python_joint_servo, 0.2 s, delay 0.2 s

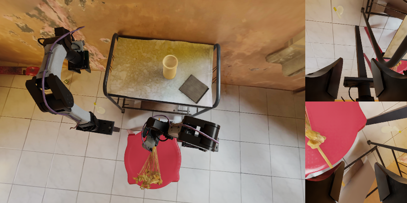R joints 79 108 25 24 -28 -71, 8 2 590, -37 54 -75, 44 82 37, 60. L joints 20 99 78 -62 5 9, 291 408 767, 14 -3 -99, 19 -98 6, 55. Camera -11 -10 1574, 22 1 -97, 15 -99 2
right.servo_j([1.387, 1.881, 0.445, 0.411, -0.484, -1.245])
right.gripper.move(0.060)
left.servo_j([0.350, 1.730, 1.364, -1.085, 0.082, 0.154])
left.gripper.move(0.055)

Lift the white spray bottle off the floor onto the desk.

right.servo_j([1.247, 1.711, 0.454, 0.388, -0.521, -1.186])
left.servo_j([0.406, 1.854, 1.247, -0.937, 0.102, 0.171])
